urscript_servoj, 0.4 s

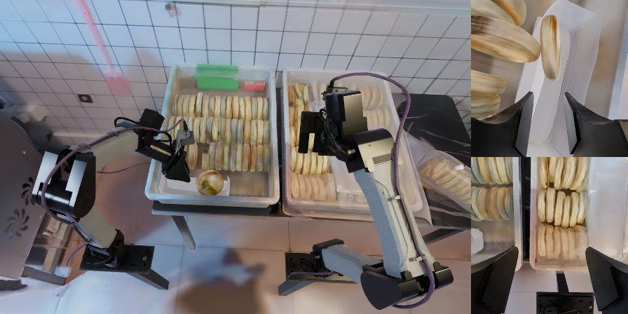R joints 18 66 84 -65 12 12, 261 -257 298, 70 0 -72, 0 -100 1, 83. L joints -14 96 58 -40 53 44, 256 119 89, -7 -80 -59, -88 -22 41, 38. Camera -159 -44 922, 51 1 -86, 4 -100 2
servoj([0.3060, 1.1545, 1.4693, -1.1411, 0.2117, 0.2150]) # right
rq_move(13) # right
servoj([-0.2500, 1.6724, 1.0209, -0.7001, 0.9263, 0.7623]) # left
rq_move(144) # left

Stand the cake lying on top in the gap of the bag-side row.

rq_move(9) # right
servoj([-0.2741, 1.6699, 1.0051, -0.6629, 0.9157, 0.7269]) # left
